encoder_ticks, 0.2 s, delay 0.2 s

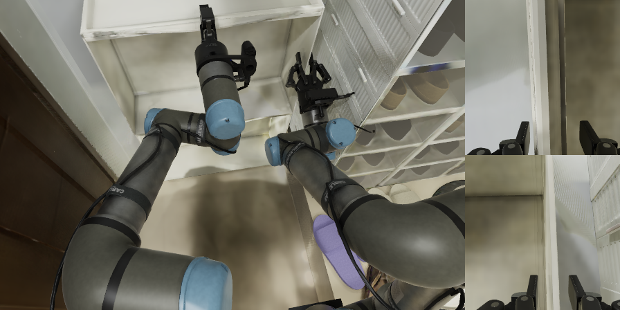R joints -83 -106 -110 -122 -83 179, 732 -330 603, 92 -2 38, -2 -100 -3, 33. L joints -109 -113 -89 24 110 92, 722 -41 777, 100 0 2, 2 2 -100, 51. Camera 80 -1 1262, 47 -8 -88, -17 -99 0
1101,838,795,660,1102,4080,33,810,764,1035,2324,3297,3096,51

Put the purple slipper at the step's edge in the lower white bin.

1117,910,695,690,1125,4080,33,788,830,945,2350,3319,3097,50
